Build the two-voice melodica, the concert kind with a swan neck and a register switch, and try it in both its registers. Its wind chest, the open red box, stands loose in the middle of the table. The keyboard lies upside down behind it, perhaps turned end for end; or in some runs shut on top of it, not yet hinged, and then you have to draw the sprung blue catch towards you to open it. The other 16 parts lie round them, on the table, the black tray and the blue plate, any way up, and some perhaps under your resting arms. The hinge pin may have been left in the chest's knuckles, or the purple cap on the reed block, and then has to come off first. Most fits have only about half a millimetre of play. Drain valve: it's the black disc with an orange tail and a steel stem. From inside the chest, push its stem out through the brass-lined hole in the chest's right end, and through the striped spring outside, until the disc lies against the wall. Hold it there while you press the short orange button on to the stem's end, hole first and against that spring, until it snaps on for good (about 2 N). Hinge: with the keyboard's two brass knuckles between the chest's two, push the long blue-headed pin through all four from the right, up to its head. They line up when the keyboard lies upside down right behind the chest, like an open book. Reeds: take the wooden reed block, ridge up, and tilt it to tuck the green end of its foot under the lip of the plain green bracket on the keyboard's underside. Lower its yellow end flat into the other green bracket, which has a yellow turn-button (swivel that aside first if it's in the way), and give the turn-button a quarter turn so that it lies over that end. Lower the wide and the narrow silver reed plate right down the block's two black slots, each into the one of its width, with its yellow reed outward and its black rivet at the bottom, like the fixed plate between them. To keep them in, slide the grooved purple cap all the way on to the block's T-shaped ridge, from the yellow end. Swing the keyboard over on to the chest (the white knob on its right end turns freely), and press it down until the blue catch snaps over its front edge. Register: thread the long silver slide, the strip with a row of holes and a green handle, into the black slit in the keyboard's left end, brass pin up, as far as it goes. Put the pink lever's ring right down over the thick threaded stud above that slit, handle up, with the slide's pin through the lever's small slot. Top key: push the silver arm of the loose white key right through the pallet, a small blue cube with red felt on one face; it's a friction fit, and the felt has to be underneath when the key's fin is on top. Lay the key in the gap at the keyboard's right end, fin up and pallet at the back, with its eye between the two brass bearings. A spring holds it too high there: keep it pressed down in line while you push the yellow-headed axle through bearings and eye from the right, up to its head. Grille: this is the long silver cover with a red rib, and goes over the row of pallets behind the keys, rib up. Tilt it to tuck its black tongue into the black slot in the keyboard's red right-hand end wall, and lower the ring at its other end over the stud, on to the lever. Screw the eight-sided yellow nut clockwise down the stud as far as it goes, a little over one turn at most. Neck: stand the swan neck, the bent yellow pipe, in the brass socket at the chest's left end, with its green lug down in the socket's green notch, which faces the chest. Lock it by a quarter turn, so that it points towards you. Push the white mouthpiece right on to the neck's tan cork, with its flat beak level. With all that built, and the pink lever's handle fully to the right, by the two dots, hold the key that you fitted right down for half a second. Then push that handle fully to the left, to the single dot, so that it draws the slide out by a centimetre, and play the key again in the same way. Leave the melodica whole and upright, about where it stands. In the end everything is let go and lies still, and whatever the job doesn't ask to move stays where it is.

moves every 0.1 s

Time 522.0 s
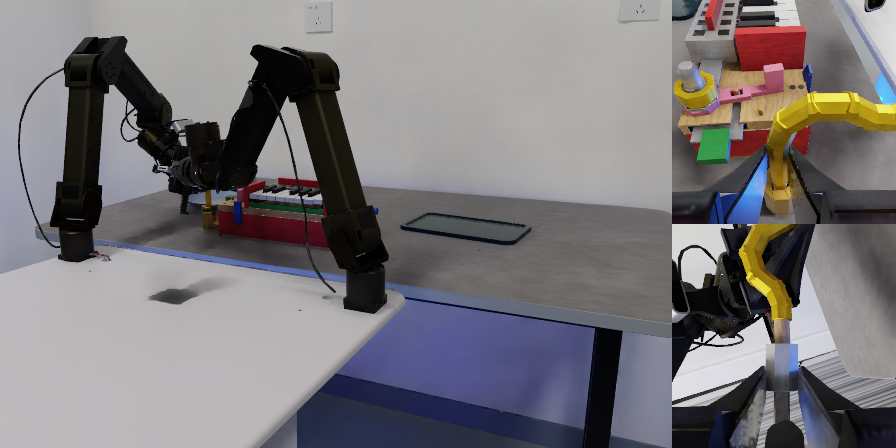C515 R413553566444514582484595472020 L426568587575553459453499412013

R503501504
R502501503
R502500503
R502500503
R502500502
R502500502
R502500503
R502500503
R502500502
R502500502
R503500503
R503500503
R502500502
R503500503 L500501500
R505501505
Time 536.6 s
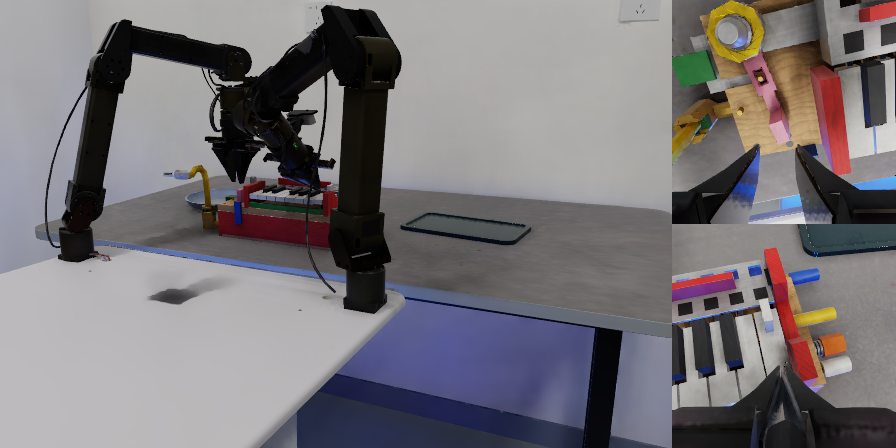C515 R489560549545572553576501435000 L444563576498600498580500440023

R502498500 L502499504
R502498500 L502499504
R502497500 L501499504
R502497500 L502499504
R502498500 L502499504
R502499500 L502499504
R502498500 L502500504
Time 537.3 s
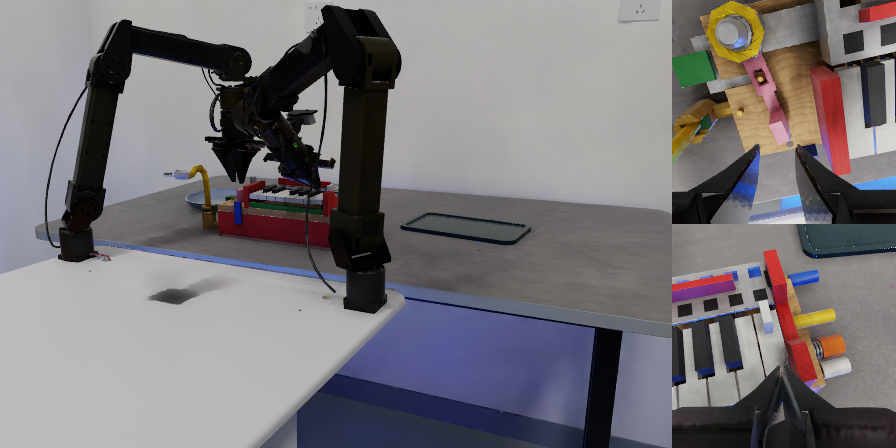C515 R489560549545572553576501435000 L444563577498600498580501440023

R501498500 L502500504
R501498500 L501499503
R502498500 L501500502
R502499500 L501500502
R502499500 L501499502
R502498500 L501499503
R501498500 L501499503
R501498500 L501499502
R502499500 L501499502
R502499500 L501499503
R502498500 L501499502
R501498500 L501499502
R502498500 L501499503
R502506500 L501499503
R502513501 L501499502
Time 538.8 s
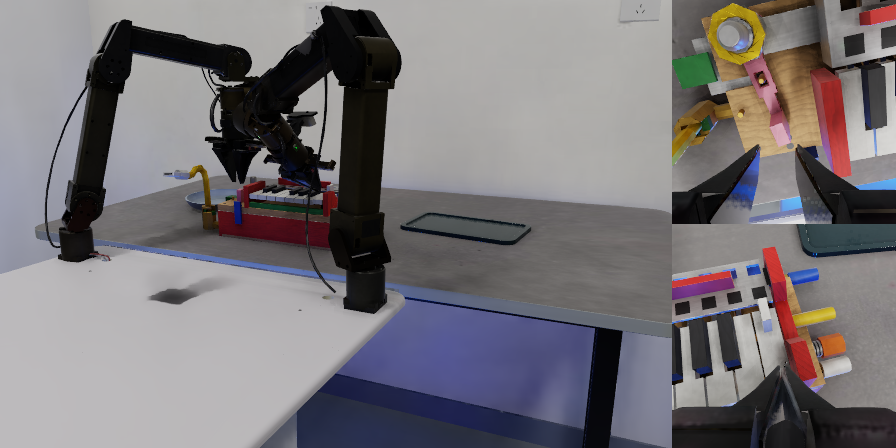C515 R490562549546571553576500435000 L445564577498600499580501440023

R501510502 L501499502
R501506502 L501499503
R501507501 L501499503
R501508501 L501499502
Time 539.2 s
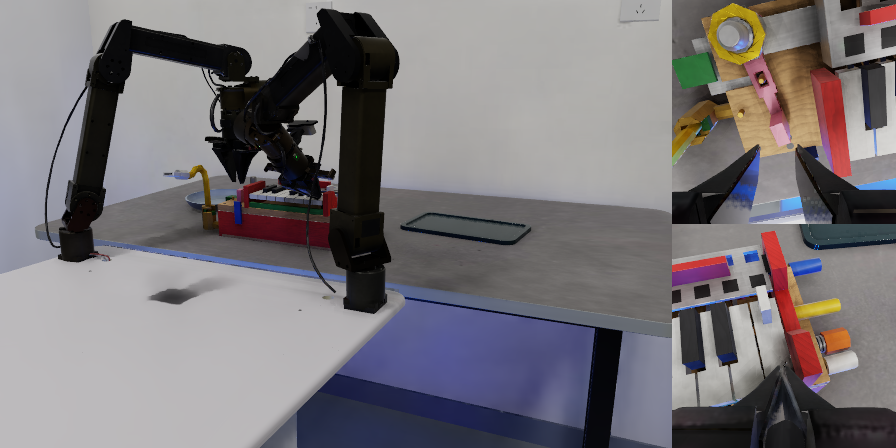C515 R490565549546571553576500435000 L445564577498600499580501440023

R501508501 L501499502
R500507499498500500500 L501499503
R500507498 L501499503
R500506497497500501500 L501499502
